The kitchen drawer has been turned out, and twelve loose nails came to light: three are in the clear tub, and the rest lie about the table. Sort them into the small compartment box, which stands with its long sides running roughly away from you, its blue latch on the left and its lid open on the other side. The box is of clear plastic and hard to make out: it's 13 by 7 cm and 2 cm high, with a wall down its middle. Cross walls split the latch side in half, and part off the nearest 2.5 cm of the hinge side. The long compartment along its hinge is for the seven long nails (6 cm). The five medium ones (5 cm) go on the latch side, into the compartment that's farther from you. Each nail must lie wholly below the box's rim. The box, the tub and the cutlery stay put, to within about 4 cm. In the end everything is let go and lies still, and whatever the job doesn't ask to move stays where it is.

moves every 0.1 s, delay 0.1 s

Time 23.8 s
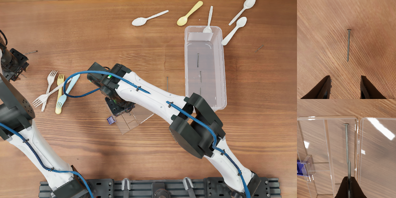C573 R479715312500600499588500548001 L380713343489599507552500585032

L497497506501502502500
L498500503
R499498501 L500503500
L500502500
hold
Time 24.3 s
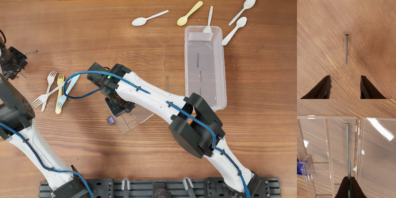C573 R480715312501600499587500550001 L379712345488599508554500584032

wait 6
R499499501
R499499501
R497504499 L496504503
R495509497501501500500 L491508506
R495513497 L490511507
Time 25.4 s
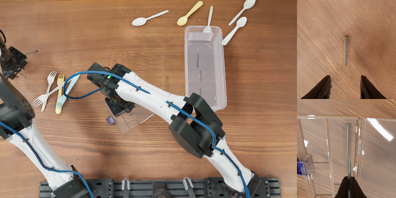C573 R479716312500600499586500551001 L378713346487599508554500584032

R497515498 L491513505500501500500
R501515498 L492512502
R504516498499503499500 L493510501
R506514496498503498500 L495509500
R507512495498503498500 L497510499
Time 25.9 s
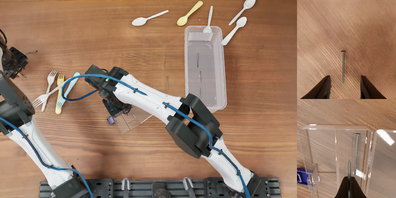C573 R476718313498600502586501551001 L376718348487599509554500584032

R507510495498503498500 L498510498
R507509496498502498500 L499511496
R506508496498502498514 L500512494
R506508496498502498509 L501514493497500498500
R505497497 L502514492497500498500
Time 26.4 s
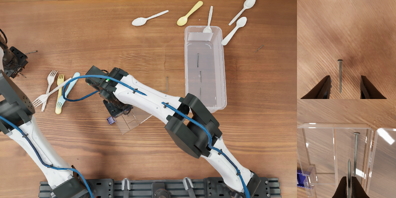C573 R477720312499600501586500551012 L375720350486598511555499584032

R503485498 L502514492497500498500
R503466498500501500500 L502512492498500498500
R500448501502501503500 L502512491497500498500
R502440500505501506500 L503512490497500497500
R508436497508502509500 L503511490497500497500
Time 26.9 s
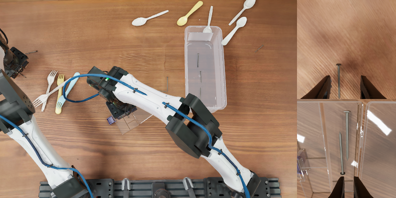C573 R481714309505600496587497550010 L375721350486598511555499584032

R522443488509502509523 L503510490497500497500
R537457479508502506523 L503510490497500497500
R549476472507502505511 L504510491497500497500
R557488467507502504500 L504509492497501498500
R561497465508502504500 L503506495
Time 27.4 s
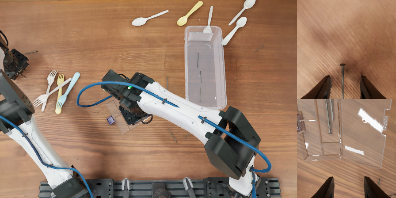C573 R497703299498600504588500548032 L375723348487599509554500584032

R561502466508502505500 L503503497
R553512471508502504500 L503503497
R545519476507502504500 L503503497
R529523486505502502500 L503503497
R518522493504502501500 L503503497
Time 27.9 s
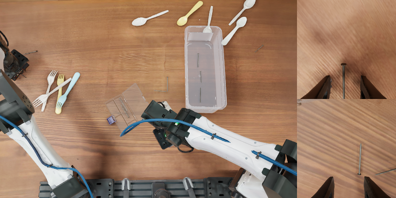C573 R518711286493599512589500546032 L375723348487599509555500584032

R507511500503501502500 L503503497
R504502501 L503503497
R501496502503501501500 L502503497
R500495503503501502500 L503503497
R500495503503501502500 L503503497
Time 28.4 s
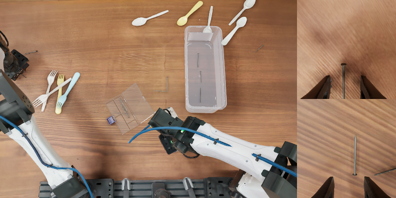C573 R520715285494599513589500545032 L375723348487599509555500583032

R500494503 L502503497
R499494503 L502503497
R499496502 L502503497
L502503497
L502503497
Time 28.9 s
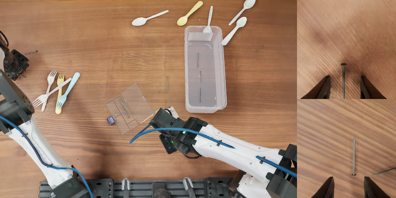C573 R520714286492598516589500545032 L375723348487599509555500583032

L502503497
R501504504 L502503497499500499468
R502509508 L502504497499500499468
R504514508 L501504497499499499490
R507518505498498497500 L502504497
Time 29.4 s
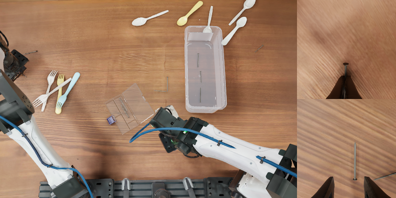C573 R519714288489598518590502544032 L375723348487599509555499583001

R507519501497497496500 L502504498
R506518500497497497500 L502504497
R504516500497498498500 L502491497
R504516499497498498500 L502479497
R504515497497498498500 L507464496500501500500
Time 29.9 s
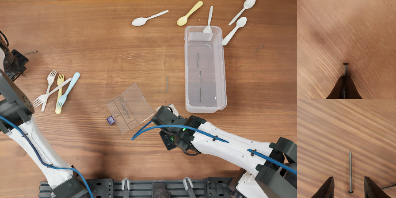C573 R520719290490598518590501544032 L376723347489599507555501583001

R504514496497498498500 L511449500502502502500
R504513496497498498500 L527442499506505503500
R503513497497498498500 L542437497509507505500
R503512497497498498500 L562446493509510504500
R503512497497498498500 L572459492508511504500
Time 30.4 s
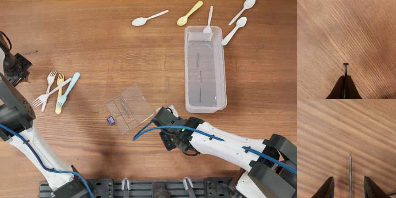C573 R520722289490598518590501544032 L389712338491600503561503580001

R504511497497498498500 L575472487507510503500
R504511497497498498500 L574479484506508502500
R504509497497498498500 L573481483507507502500
R503508497497498498500 L572481484507507503500
R503507497497498498500 L572482484508506503500
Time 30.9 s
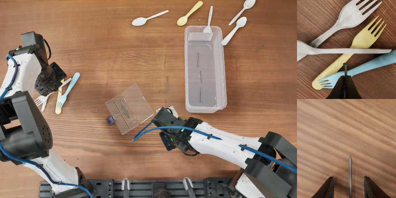C573 R520724289490598518590501544032 L422710327493600504574503567001

R503506497497498498500 L572484484508506503500
R503506497497498498500 L571487484508505502500
R503506497498498498500 L571489484508504502500
R502505497498498499500 L564493486508502501500
R502505497 L559496489508501501500
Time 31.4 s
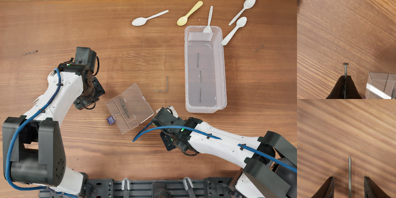C573 R520724289491598518589500545032 L455711315492599506585504553001

R502505497 L541501495508498500500
R502505497 L527504500508497500500
R502505497 L513504505507496500500
R502505497 L507504506505497500500
R502505497 L504500507505498501500
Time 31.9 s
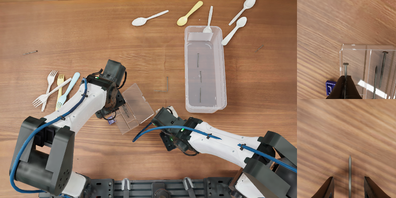C573 R520724289491598518589500545032 L463715312492599510585501553001

R502505497 L504497506504498501500
R502505497 L504494508504498501500
R502505497 L505493509505499500500
R502505497 L505493509505499500500
R502505497 L505492509505499500500
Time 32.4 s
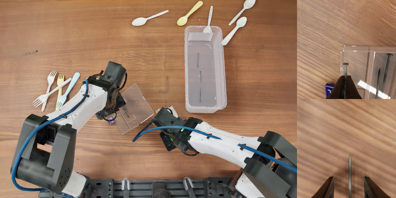C573 R520724289491598518589500545032 L463717312492599509585502553001

R502505497 L504492507504499500500
R502505497 L503493507504499500500
R502505497 L503493507503499499500
R502505497 L503493507503500499500
R502505497 L503493507
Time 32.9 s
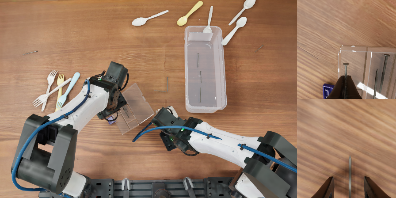C573 R520724289491598518589500545032 L463716312491599510584502554001

R502505497 L502494506
R502505497 L502495504
R502505497 L501498502
R502505497
R502505497
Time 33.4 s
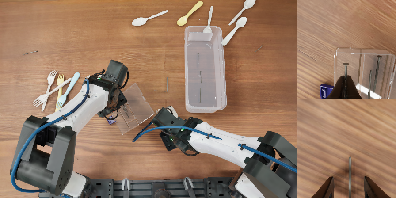C573 R520724289491598518589500545032 L464715314491599513584500554001

R502505497
R502505497 L501504500
R502505497 L501508501500502500500
R502505497 L501511500
R502505497 L499515496498502501500
R502505497 L498517492496502502500
R502505497 L497520489494502502500
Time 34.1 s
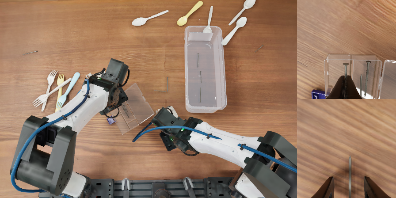C573 R520724289491598518589500545032 L465715317494598518584495554001

R502505497 L496520487494502502500
R502505497 L495518487494502502500
R502505497498500499468 L495516485493501503500
R502505497498500499468 L495516484493501503500
R504505497498500498490 L495516484493501503500
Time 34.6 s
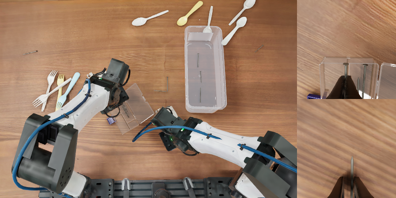C573 R520724289490598517589502546001 L466716318494598519585495553001

R505505497498500497500 L494516485493501502500
R505506497498500498500 L495513487494501502514
R504506497498500498500 L496508491496501501509
R505494497498500497499 L497496493497500501500
R505482497498500497499 L499481498
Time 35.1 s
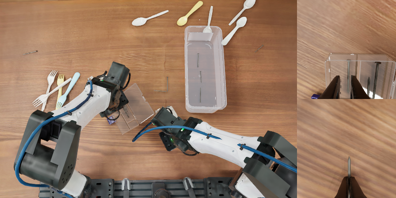C573 R520724289490598517589501546002 L464719314491599512585501552010

R500462501 L498466506502498500500
R489444508502499503499 L499453518506497499500
R470437520506499507499 L484450536510492500500
R463441523506499507499 L468456547511488502500
R457455524504499505499 L448468554510482506500
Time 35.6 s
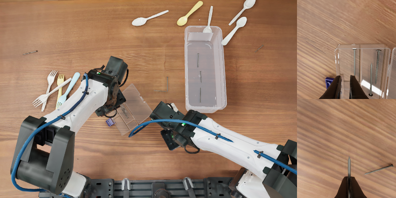C573 R519708290494599513589499546002 L459709315488599508582505557009

R452466524503499504499 L438477556508480508500
R442481527502498502499 L432488556507478510523
R435489529502499502499 L430491555507478511523
R429498532502499502499 L429491556509477512511
R429504531 L428491555509476513500
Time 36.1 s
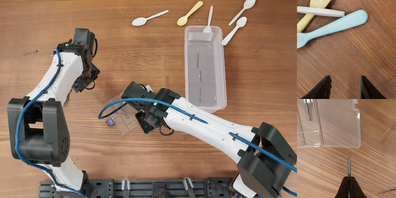C573 R497703302493599514587500549002 L434706336474596509562510578032

R439511527502499502499 L426491554511475513500
R449516522 L425491553512475513500
R467517513 L425492552512475513500
R477517507 L425494552513475514500
R485511503502500502499 L428499548513476513500
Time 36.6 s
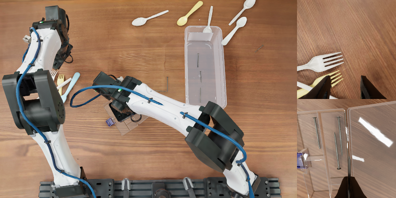C573 R481713310493599513587499550002 L407708357458590508536508593032

R488508502 L432504543513477513500
R491503500 L447507531511482510500
R493501499 L461510521509486508500
R494500498 L477502511507491506500
R494499498 L484494509506493504500
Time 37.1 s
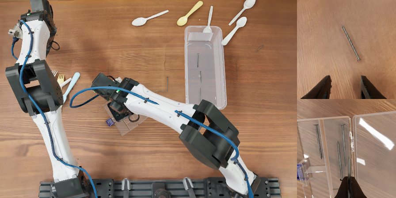C573 R480715311492599514587500550002 L391716368447585505518505598032

R494500498 L487488507506495503500
R494500498 L488488506506495503500
R495499499 L489491504505496502500
R496498501 L489491504505496502500
R497497502 L490491504504496502500
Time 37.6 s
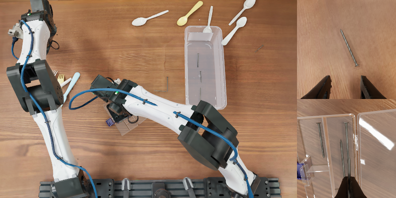C573 R479716310493599514587500550002 L390715368446584506516503599032

R497497502 L493493503503497502500
R497497502 L497497502
R497497502 L500502499
R498498501 L501503499
L501502500
